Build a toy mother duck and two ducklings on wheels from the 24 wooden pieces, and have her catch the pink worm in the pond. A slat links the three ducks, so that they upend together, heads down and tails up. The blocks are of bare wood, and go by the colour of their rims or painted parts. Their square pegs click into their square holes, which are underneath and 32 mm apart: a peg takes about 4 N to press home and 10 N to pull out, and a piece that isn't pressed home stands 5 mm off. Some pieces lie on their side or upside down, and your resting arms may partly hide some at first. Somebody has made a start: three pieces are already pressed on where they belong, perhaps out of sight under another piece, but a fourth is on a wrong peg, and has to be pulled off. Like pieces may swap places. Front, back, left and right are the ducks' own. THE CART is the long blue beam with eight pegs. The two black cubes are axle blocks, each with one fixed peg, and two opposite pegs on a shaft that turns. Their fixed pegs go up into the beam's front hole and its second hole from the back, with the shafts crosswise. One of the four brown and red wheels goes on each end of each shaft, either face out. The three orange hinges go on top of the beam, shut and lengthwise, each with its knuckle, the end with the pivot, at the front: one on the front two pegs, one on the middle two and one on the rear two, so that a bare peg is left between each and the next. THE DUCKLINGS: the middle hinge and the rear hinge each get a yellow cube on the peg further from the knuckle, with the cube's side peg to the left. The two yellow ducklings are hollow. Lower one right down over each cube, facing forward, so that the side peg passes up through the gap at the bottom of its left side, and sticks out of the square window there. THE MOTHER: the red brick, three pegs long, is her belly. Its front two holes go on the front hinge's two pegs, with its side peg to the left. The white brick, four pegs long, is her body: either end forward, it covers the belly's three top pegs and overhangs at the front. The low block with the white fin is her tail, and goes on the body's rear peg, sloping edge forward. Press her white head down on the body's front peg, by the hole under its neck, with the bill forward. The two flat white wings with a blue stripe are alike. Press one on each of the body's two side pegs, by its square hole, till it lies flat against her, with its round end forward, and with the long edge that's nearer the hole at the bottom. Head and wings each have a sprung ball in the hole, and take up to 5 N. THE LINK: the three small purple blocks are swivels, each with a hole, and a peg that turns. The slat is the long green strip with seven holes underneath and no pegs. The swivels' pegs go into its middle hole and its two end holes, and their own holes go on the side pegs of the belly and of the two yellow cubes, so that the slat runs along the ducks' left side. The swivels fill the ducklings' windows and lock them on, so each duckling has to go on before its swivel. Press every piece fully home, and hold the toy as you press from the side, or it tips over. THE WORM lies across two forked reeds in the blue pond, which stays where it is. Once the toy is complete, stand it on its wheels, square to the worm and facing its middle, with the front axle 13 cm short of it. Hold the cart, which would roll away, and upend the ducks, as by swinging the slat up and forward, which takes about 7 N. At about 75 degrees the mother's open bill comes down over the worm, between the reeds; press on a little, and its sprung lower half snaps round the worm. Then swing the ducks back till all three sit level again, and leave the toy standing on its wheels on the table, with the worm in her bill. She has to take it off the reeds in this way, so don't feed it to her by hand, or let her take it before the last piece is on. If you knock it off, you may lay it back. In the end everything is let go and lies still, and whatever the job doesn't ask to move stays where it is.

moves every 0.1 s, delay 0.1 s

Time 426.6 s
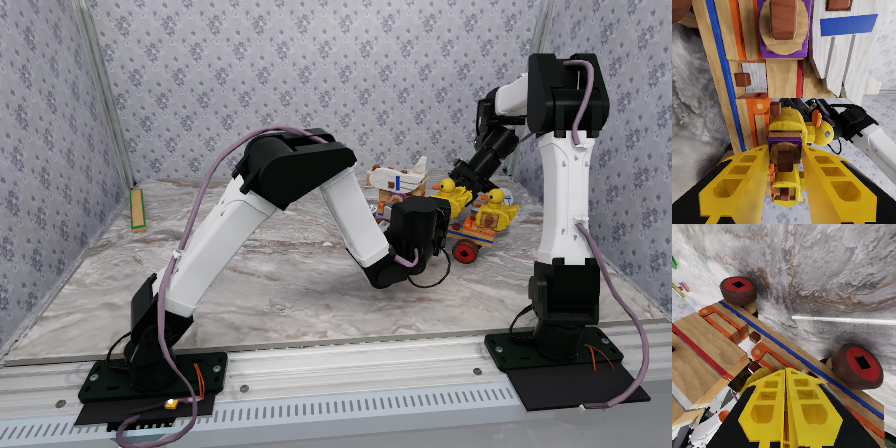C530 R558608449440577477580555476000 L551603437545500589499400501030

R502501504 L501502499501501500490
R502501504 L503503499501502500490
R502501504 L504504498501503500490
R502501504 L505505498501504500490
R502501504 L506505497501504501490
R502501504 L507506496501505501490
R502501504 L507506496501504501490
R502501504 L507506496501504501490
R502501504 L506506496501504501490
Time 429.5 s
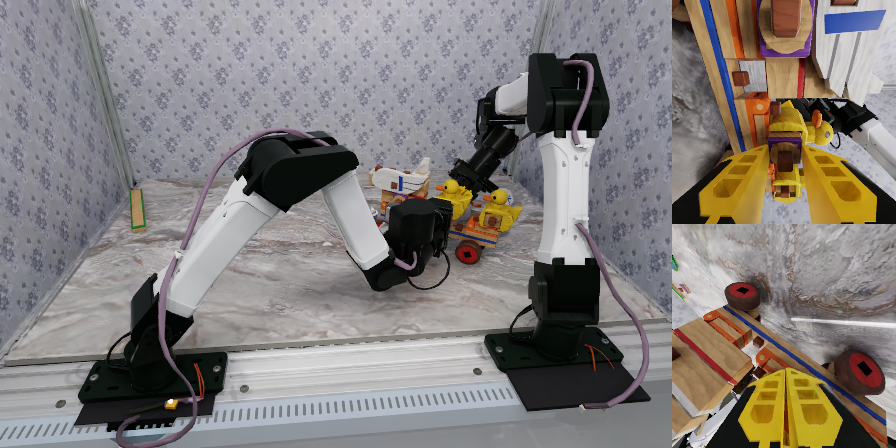C530 R559608450441577478580555477000 L553604436548498587498400499030

L499504500
L500504500
R499500495498500501500 L499502503500499501490
R497499491496499501500 L499500506
R496498488495499501500 L500499507500499500490
R496498488495499501500 L500500506
R495498485493499501500 L499499508501498499490
R494497482492499502500 L497498510
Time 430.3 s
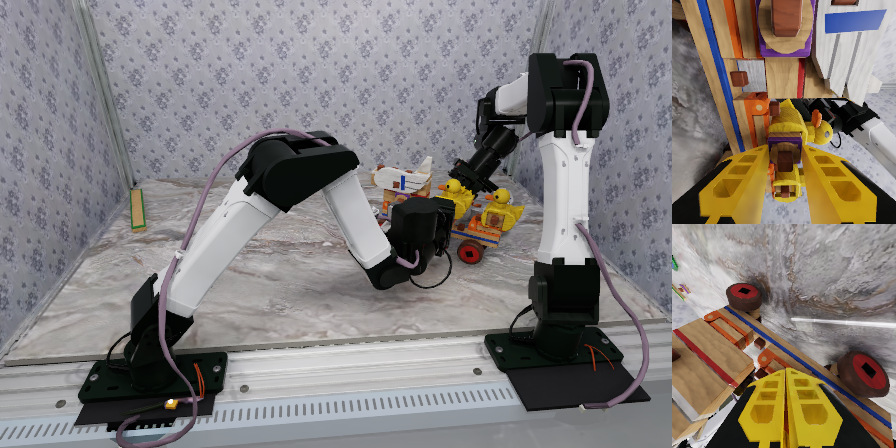C530 R559608450441577478580555477000 L554603437549498587498400499030

R493496480491499502500 L496497511501497499490
R492496477490499502500 L494495512501496498490
R492496477490499502500 L494495512501496498490
R492496477490499502500 L494495512501496498490
R492496477490499502500 L494495512501497498490
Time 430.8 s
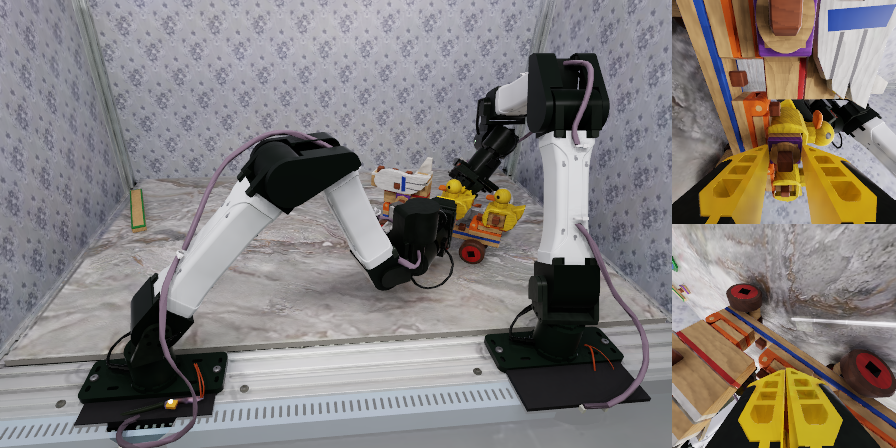C530 R559608450441577478580555476000 L554604437549498587498400499030

R492496477490499502500 L494495512501497498490
R492496477490499502500 L494495511501497498490
R492496477490498502500 L494495511501497498490
R493496477491498502500 L494495511501497498490
R493496477491498502500 L494495511501497498490
R493496477491498502500 L494495511501497498490
R492495476490498502500 L493494514501496498490
R492495474489498502500 L492494517501496498490
R491495473489498503500 L492493518501495498490
R491494472488498503500 L491493521501495498490
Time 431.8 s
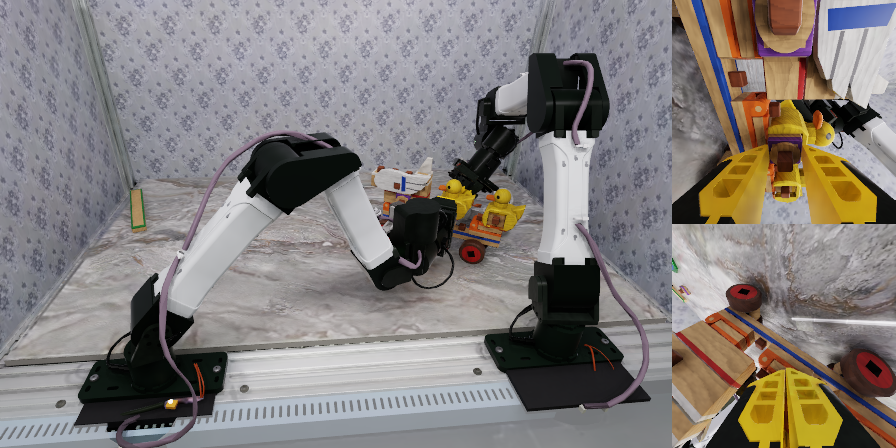C530 R559608450441577478580555476000 L555604437549498587498400499030

R491494470487498503500 L490492523501495497490
R491494469487498503500 L489491524501495497490
R491494469487498503500 L489491523501495497490
R491494469487498503500 L489491522501495497490
R491493469486498503500 L489491522501495497490
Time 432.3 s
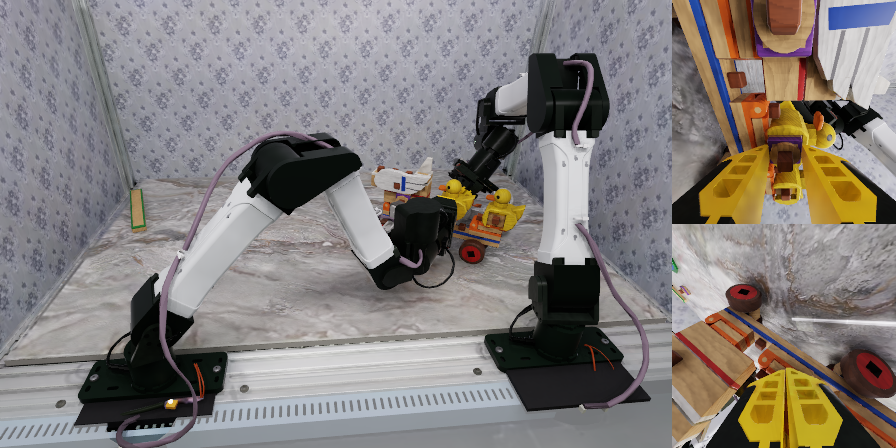C530 R558609450441577478580555476000 L555604438548498588499400498030

R491493469486498503500 L489491522501495497490
R491493469486498503500 L489492522501495497490
R491493469486498503500 L489491522501495497490
R491493469486498503500 L489491522501495497490
R491493469486498503500 L489491522501495497490
R491493469486498503500 L488490525501494497490
R491493469486498503500 L486489528501494496490
R491493469486498503500 L485489529501493496490
R491493469486498502500 L484488531502493496490
R491493469486498502500 L483487534502492496490
R491493469486498502500 L482486535502492495490
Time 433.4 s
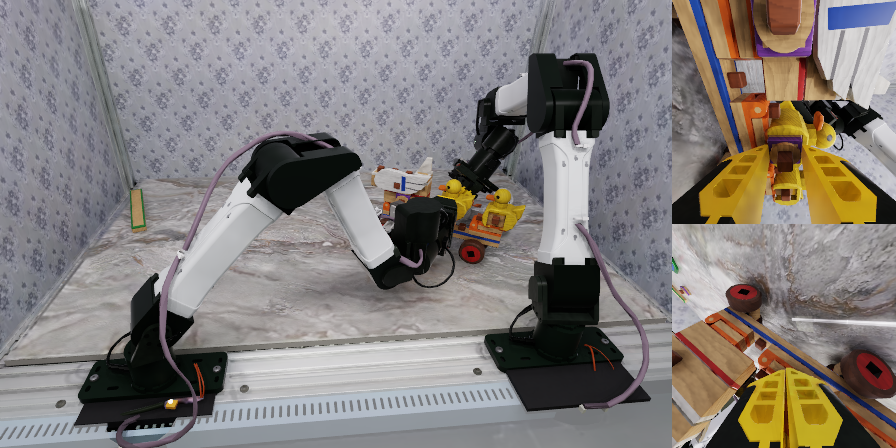C530 R558609450440577478580555476000 L555604438548498588499400499030

R491493468486497503500 L482486534502492495490
R491492467486497503500 L482486533502493495490
R491492466485497503500 L482486533502493495490
R491492466485497502500 L482486533502493495490
R491492466485497503500 L482486533502493495490
R491492466485497503500 L482486533502493495490
R491492466485497502500 L482486533502493495490
R491492466485497502500 L482486532502493495490
R493494475489498502500 L486490524501494497490
R496496483493499501500 L491493516501496498490
R498498491496499501500 L495496509501498499490
R500500499500500500500 L499500501500500500490
L499499502500499500530
L498499502500499500530
L498499503500499500526
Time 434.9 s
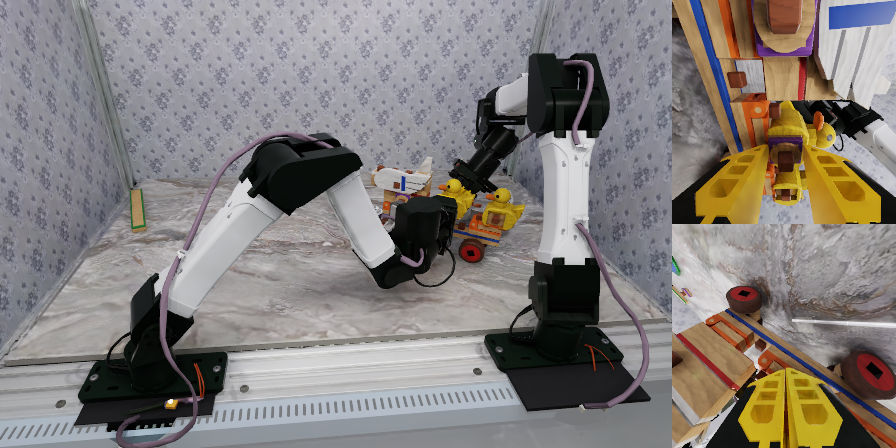C530 R558609451440578479580555475000 L555604438548499588499400499046

L498496503
L498495503
L497494503501499497500
L494494495501499497500
L490494488501499497500
L487485482501499497500
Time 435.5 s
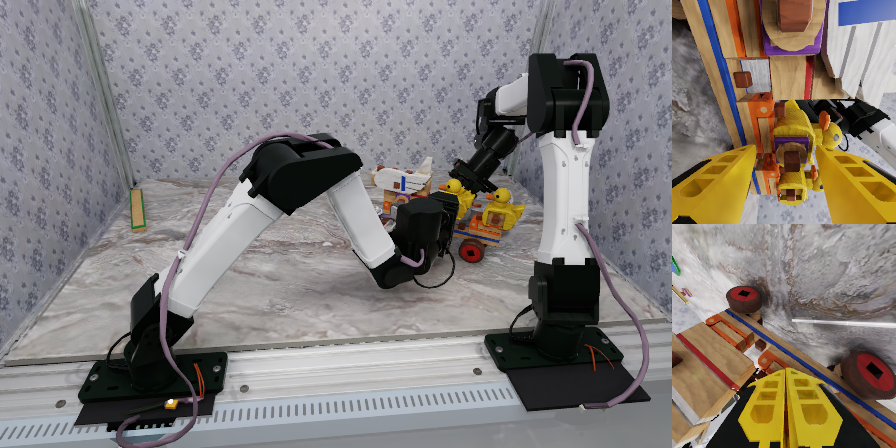C530 R558609451440578479580555475000 L555605438548500588501400500059

L483475479501499497500
L483452477502499496500
L482435477502498496500
L475417477502498495500
L469410477502497497500
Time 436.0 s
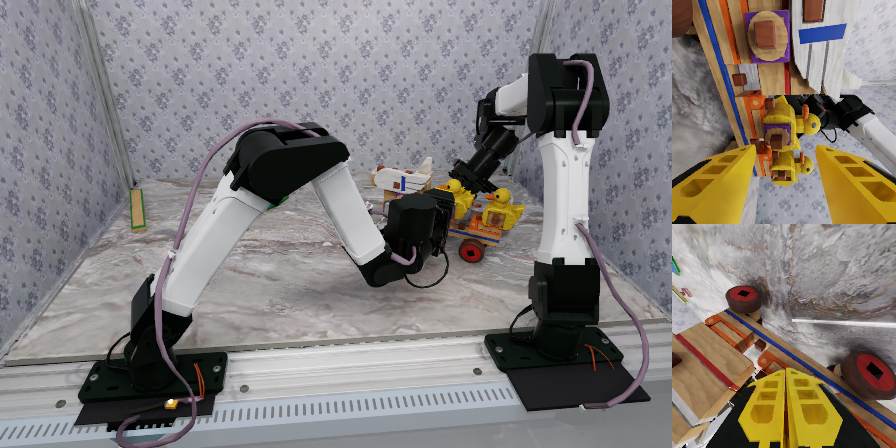C530 R558609451440577479580555475000 L551598432549500587501400500060

L456419493502495510500
L449431511503493522500
L443459531503492537500
L439481549502491548500
L439497555499493554500
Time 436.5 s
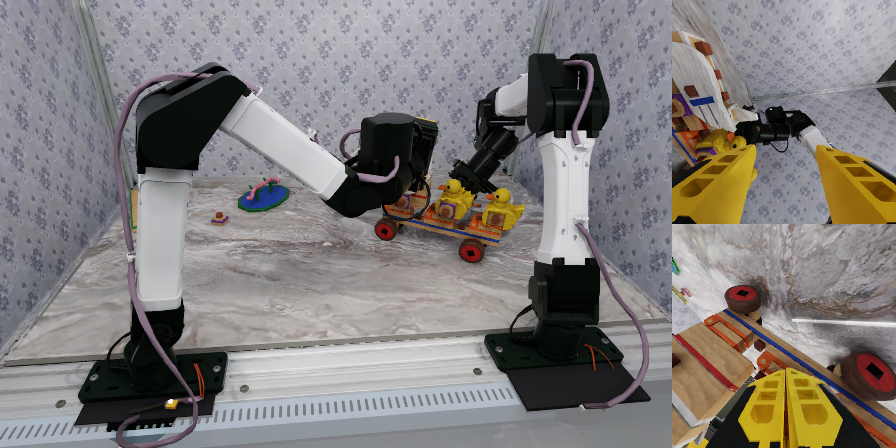C530 R558609451440577479580555475000 L535567436543502590515401495060

L441499551497497554500
L436497544494501553500
L430495540492503552500
L423495532489505550500
L419496525486507548500
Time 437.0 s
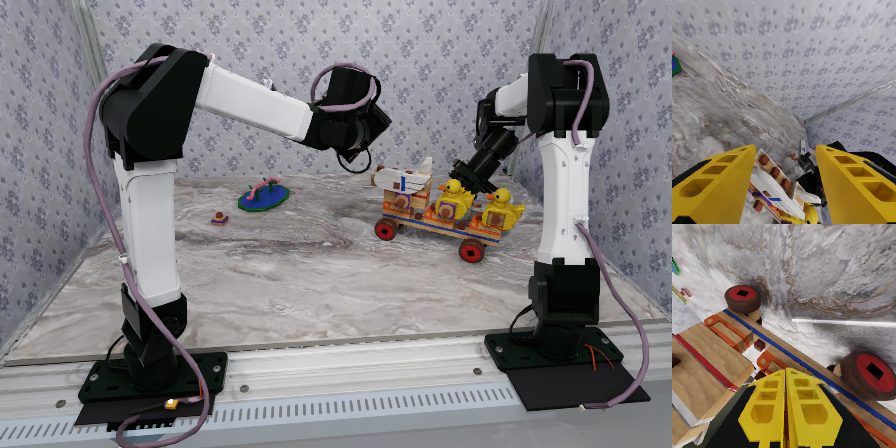C530 R558609451440577479580555475000 L510568461525531592572431504060

L416497514483509545500
L414497507481511542500
L412498496478513538500
L411500489475514535500
L412503478472516530500
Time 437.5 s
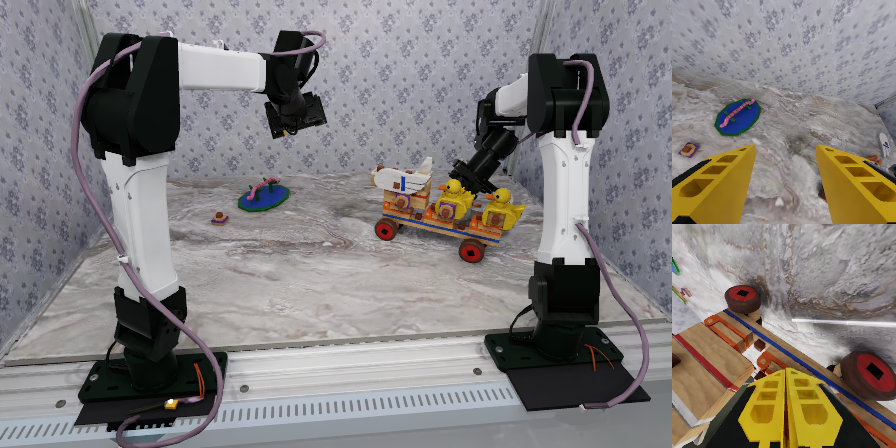C530 R558609451440577479580555475000 L474569473506559580597477509060

L414507471469518527500
L418518464464520522500
L422528460459521517500
L436550467456521510500
L449566474454520504500
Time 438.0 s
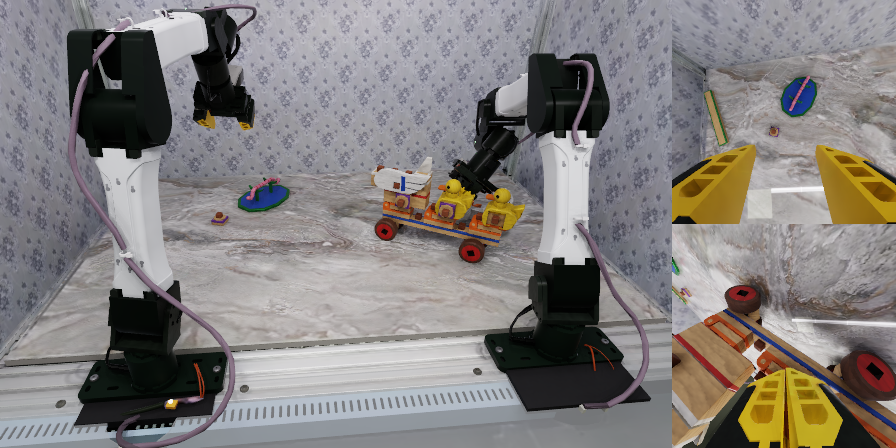C530 R558609451440577479580555475000 L440568470495581558600506500060

L475577487460516499500
L493579496467512497500
L504567498475508497500
L505553501482505498500
L504539500487503499500
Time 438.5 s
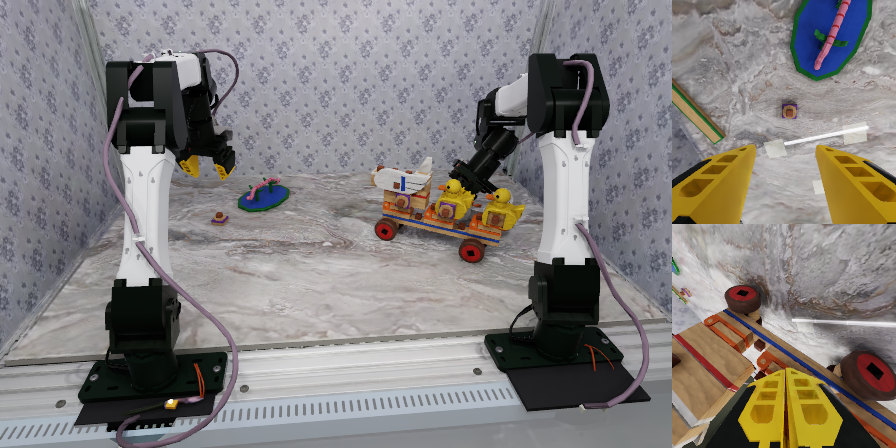C530 R558609451440577479580555475000 L425601472499599514598503482060

L504533498489501499500
L504528496491501499500
L503526494491501499500
L503521493493501499500
L503519494495501500500
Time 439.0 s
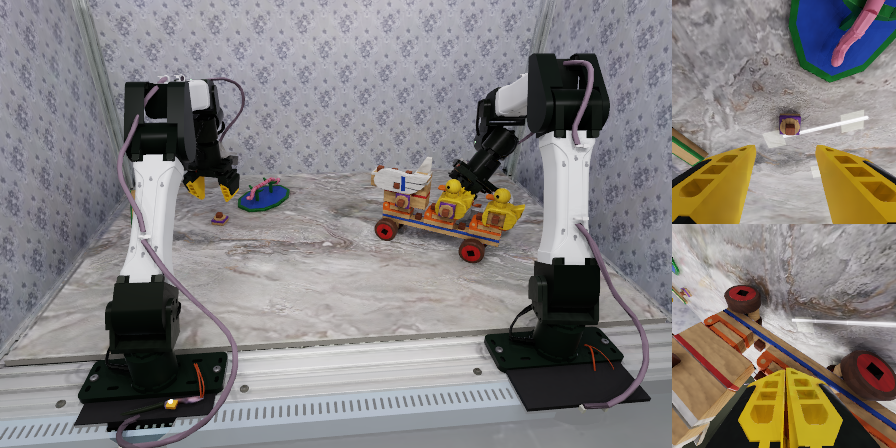C530 R558609450440577479580555475000 L425615474500600503598501480060

L504511494497501500500
L503508494
L503507492497500500500
L503506492497500500500
L503505491496500500500
